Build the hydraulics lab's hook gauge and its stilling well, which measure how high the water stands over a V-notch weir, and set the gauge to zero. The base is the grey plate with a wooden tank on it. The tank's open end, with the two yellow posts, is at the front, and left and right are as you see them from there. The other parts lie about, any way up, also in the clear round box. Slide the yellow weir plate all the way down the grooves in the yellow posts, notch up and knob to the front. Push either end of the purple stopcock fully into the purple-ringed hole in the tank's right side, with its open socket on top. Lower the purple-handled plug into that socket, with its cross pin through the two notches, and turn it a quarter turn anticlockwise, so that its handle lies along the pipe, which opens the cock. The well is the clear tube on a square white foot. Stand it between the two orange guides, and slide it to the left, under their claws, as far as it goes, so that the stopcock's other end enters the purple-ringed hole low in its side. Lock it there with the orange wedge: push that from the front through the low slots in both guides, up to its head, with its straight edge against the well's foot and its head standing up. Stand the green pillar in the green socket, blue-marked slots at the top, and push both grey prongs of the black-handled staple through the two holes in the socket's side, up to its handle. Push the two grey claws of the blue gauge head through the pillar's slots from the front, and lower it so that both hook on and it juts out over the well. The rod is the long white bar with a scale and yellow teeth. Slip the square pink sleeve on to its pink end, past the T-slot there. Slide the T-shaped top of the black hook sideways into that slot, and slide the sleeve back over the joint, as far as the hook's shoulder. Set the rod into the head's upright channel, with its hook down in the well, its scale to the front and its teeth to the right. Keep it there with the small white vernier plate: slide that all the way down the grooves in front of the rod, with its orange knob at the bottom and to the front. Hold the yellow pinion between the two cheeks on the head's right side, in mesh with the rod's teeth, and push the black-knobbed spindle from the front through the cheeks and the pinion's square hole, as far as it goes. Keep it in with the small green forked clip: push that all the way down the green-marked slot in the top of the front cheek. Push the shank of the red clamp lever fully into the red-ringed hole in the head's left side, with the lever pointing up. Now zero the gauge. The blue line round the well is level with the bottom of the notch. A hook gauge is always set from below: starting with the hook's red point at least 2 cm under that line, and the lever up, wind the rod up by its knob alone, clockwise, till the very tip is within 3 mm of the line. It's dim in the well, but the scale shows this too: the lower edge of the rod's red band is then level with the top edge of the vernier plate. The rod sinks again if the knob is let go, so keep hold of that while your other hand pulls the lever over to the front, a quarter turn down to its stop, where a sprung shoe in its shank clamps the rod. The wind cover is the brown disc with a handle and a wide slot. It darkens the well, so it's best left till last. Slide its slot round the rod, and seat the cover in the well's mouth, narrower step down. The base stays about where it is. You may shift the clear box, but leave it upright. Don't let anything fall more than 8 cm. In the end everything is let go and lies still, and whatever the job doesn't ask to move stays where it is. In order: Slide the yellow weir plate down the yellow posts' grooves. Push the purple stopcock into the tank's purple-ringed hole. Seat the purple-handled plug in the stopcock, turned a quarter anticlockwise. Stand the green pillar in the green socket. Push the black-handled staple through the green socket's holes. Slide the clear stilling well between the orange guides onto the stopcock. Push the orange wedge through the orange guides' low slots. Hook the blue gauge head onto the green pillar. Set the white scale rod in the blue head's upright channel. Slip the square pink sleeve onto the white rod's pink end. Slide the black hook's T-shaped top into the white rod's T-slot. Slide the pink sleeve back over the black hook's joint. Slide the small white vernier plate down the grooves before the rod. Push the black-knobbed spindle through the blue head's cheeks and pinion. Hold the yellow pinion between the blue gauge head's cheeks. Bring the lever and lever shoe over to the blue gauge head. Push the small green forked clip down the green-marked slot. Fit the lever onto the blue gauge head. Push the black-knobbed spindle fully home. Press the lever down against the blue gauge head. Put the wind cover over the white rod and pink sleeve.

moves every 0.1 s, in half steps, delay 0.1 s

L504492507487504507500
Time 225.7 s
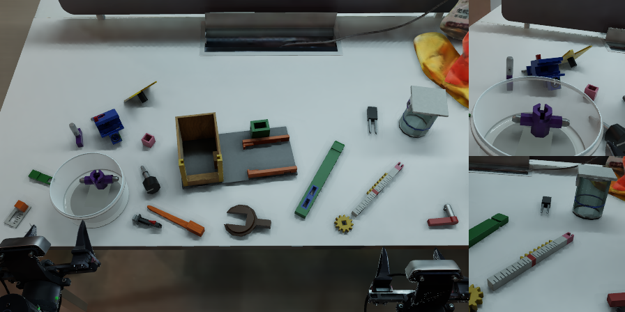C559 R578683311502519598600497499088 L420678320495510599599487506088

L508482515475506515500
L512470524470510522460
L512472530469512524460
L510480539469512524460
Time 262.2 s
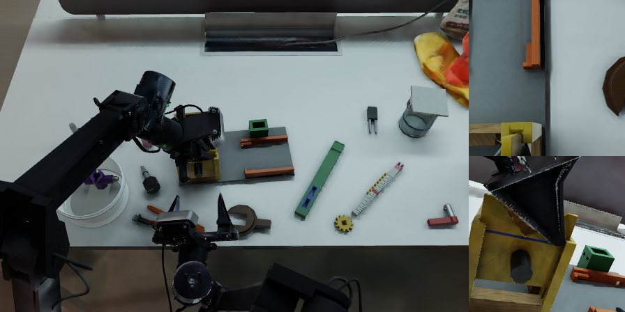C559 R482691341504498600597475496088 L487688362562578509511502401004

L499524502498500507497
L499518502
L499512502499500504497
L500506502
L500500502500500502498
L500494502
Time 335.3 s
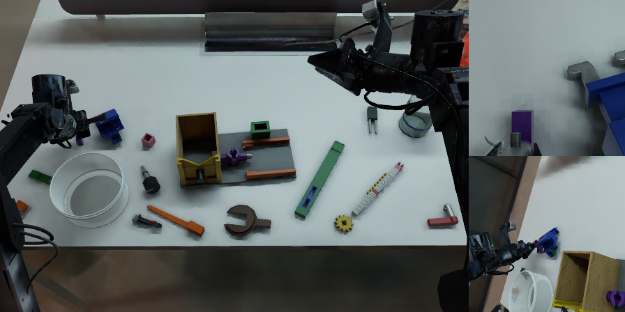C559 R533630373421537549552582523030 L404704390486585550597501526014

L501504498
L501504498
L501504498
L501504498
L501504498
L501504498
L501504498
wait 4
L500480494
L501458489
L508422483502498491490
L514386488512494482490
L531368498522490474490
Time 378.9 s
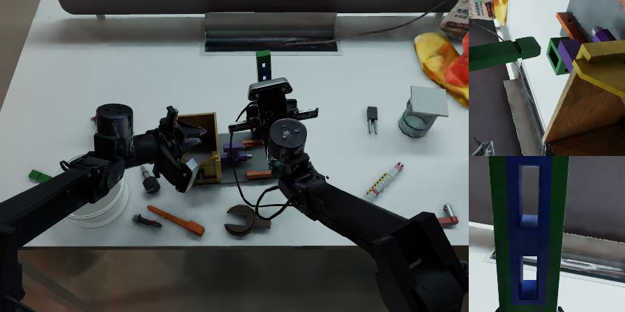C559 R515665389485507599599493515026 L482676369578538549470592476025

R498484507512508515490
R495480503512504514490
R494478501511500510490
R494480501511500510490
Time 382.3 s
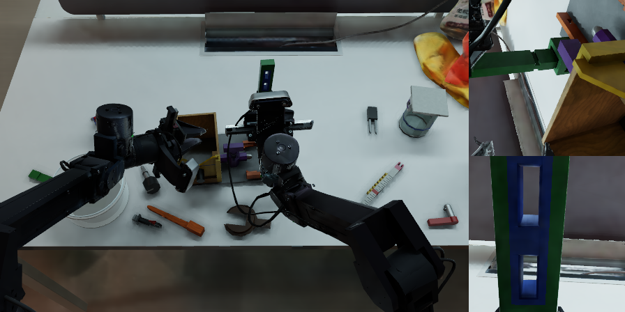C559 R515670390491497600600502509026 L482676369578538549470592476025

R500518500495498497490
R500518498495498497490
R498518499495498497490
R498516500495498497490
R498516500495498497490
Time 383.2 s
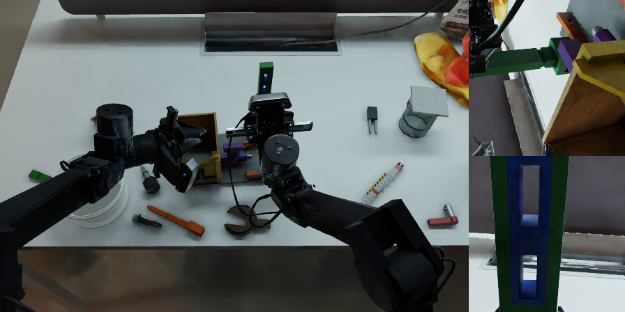C559 R515673390489501599599500511026 L482676369578538549470592476025

R502480500505502503490
R502480500505502503490
R502480500505502503490
R502494500
R502506500
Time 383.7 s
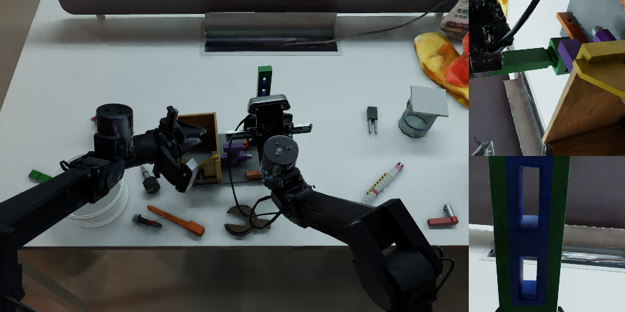C559 R515674390489502599599500511026 L482676369578538549470592476025

R500508500
R500516502
R500520502500500500490
R500520502
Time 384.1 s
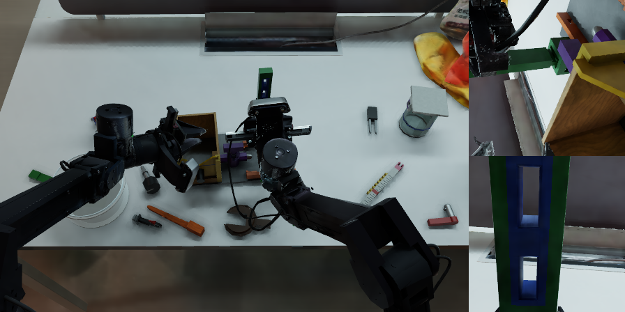C559 R515676390490500599599500510026 L482676369578538549470592476025

R500516502
R502514501
R502514501
R502516501
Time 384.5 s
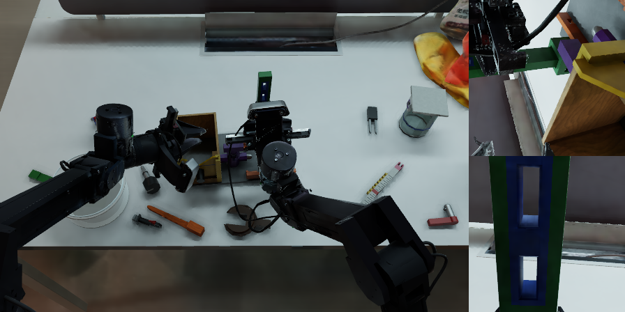C559 R515678390490501599599500510026 L482676369578538549470592476025

R502516501
R500510502
R500506502
R500504502
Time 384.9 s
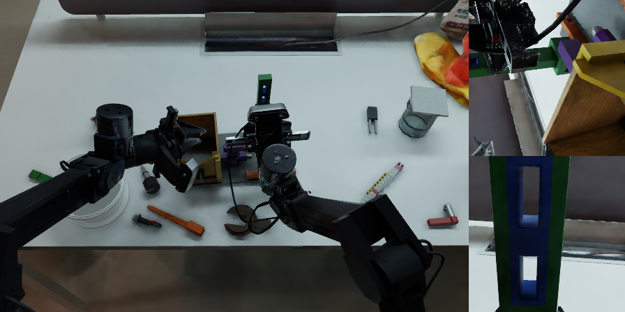C559 R515680390490500599599500510026 L482676369578538549470592476025

R502504501
R502506501
R500506502
R500504502
R500504500
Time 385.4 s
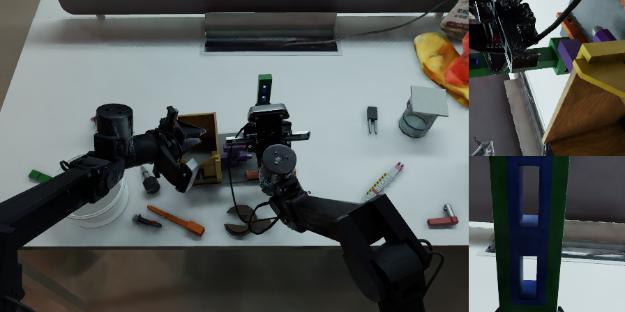C559 R515680390490500599599501510026 L482676369578538549470592476025

R500504500
R500504500
R500504500
R500504500
hold
R500502500
R500500500
R500500500498500499518
R500500500498500499518
R500500500498500499515
R498490499
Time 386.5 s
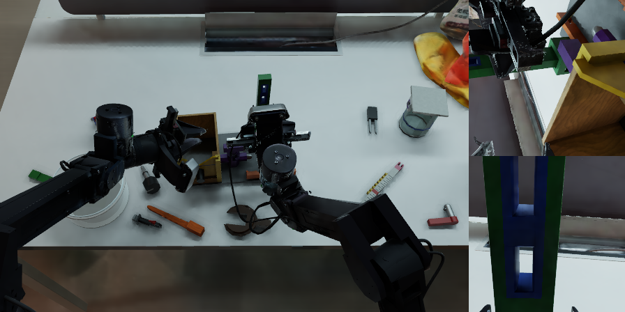C559 R515681390489502599599500511041 L482676369578538549470592476025

R498488499
R498490499
R498490499
R500490498
R500492498
R500496500
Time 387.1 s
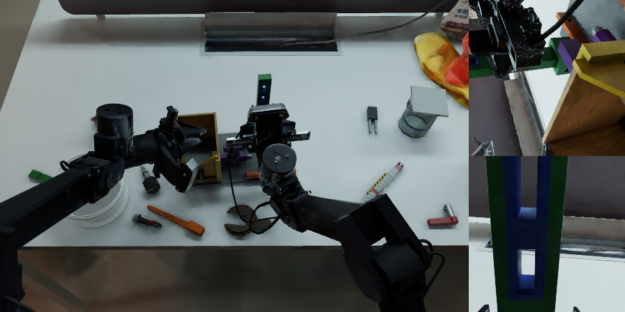C559 R515681390489502599599500511042 L482676369578538549470592476025

hold
hold
R503500479 L484496487497490495500
R505500455 L466492473491482488500
R520504439498502499500 L455488470487474481500
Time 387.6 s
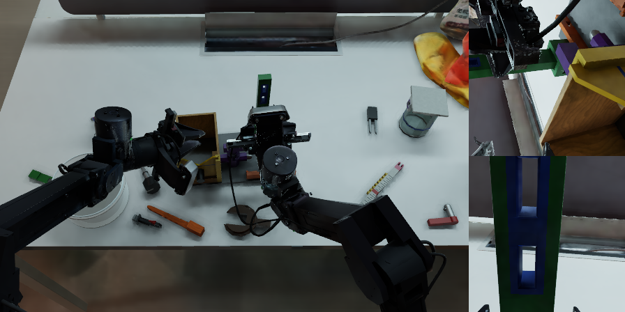C559 R515681388489502599599500511042 L481676366578538550472592474025

R536508437495504497500 L450488473486470479500
R535508458495504497500 L465492484490478484500
R546514493493506496500 L470492489490480486500
R560522516488506495500 L470496487490478486500
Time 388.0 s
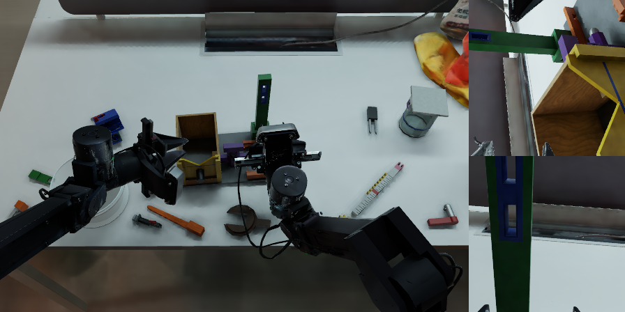C559 R520681378491504599600499509042 L474674361575534557486592464025

R575532526484506494500 L467496484490476484500
R552528518486504495500 L478496493493482489500
R545528513484502496500 L478494495493484489500
R551528516483502496500 L475496490491480488500
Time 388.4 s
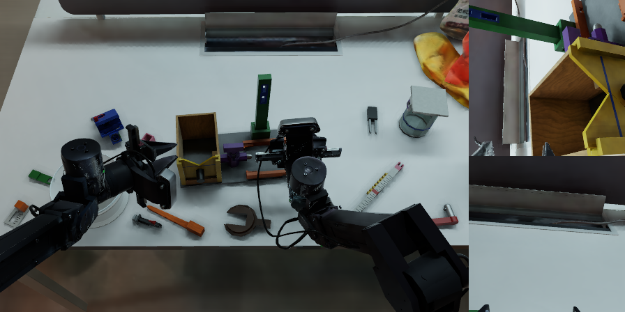C559 R532685382495512599600497505042 L470673358571531563498591458025

R570532524483506496500 L469496485488478485500
R552526518487504497500 L478498493493482487500
R547524515487502497500 L478498495493482489500
R553528515483502498500 L475498490491480488500
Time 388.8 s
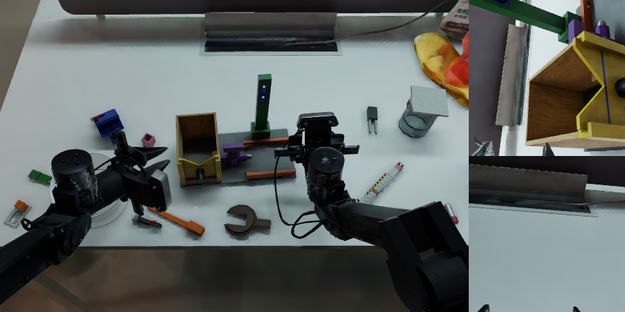C559 R542689385499520598600495502042 L466672355567530568509588453025

R571530519481506499500 L470494487488478485500
R553522513487504499500 L476498494491482488500
R548520509486502502500 L478502493491482490500
R554522509484502502500 L475502490489480488500
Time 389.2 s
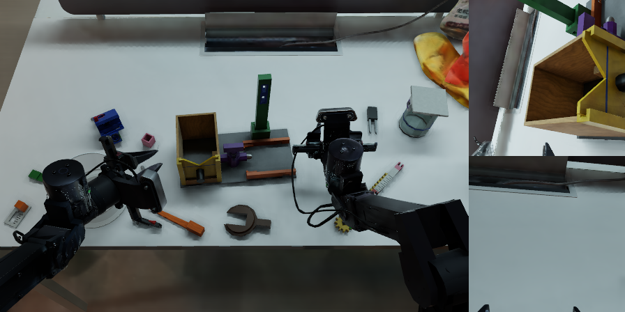C559 R553693388502529596600495499042 L462671352562528573520584450025

R575526510482506502500 L472498487488476485500
R555522507488506501500 L478502493489482488500
R550522502486504503500 L478506493489482488500
R554522503485504506500 L475504490489480488500
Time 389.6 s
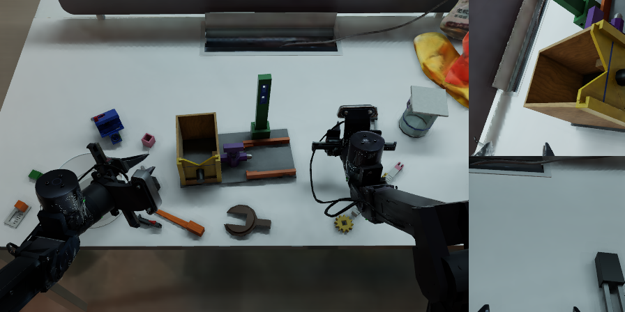C559 R565696389505536593600496496042 L458670349557528578532579448025

R577528501481508505500 L470502487488478485500
R558520500486506503500 L477504491489482490500
R548522496487504505500 L475504490486480487500
R554522494485504508500 L469502485485476483500
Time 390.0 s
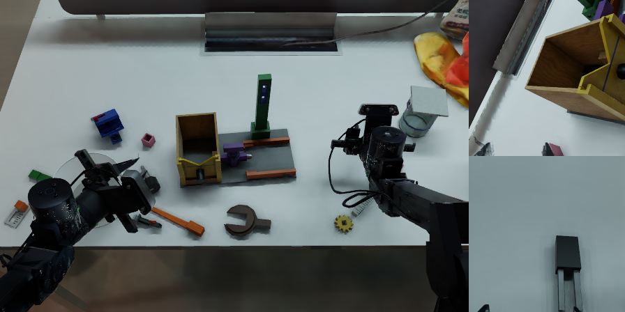C559 R576699389508544589600499491042 L455669347551528582543574448025

R557520496485506506500 L472504487486478485500
R536516495490504502500 L467506484483474484500
R505512497 L462504479481468480500
R496510499 L457502476480464476500
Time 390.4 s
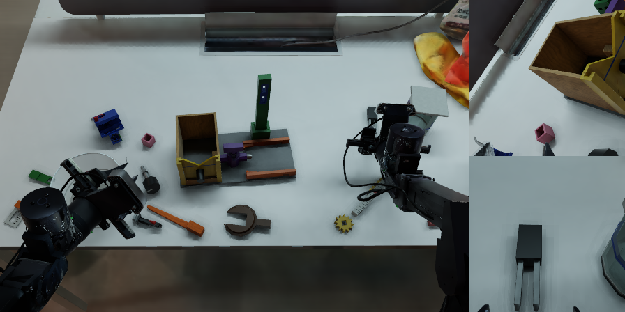C559 R584701389510549587599501488042 L450668343543530585557564449025

R498510499 L457504476479464474500
R498508499 L456506474477466475500
R498508499 L454506473477466475500
R500506498 L456504472477466475500
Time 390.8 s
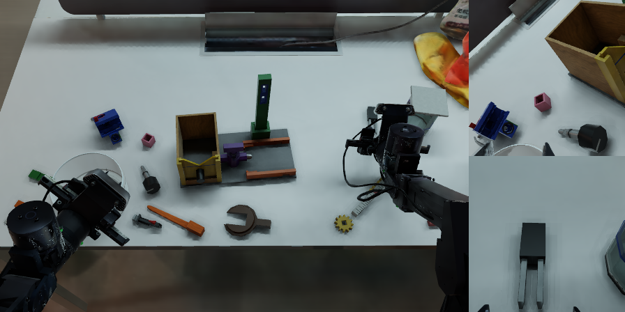C559 R584701389509550586599501489042 L443667338530534589575549456025

R500504500 L454500473480464476500
L452500473480464476500
L451500471480464476500
L451498469480464476500
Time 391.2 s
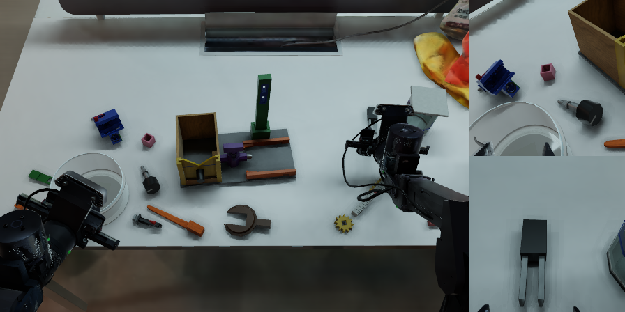C559 R584702389509550586599501489042 L436666332518541589589531467025

L448498468480464476500
L448500466480466476500
L452500467482470480500
L465502474485478483500
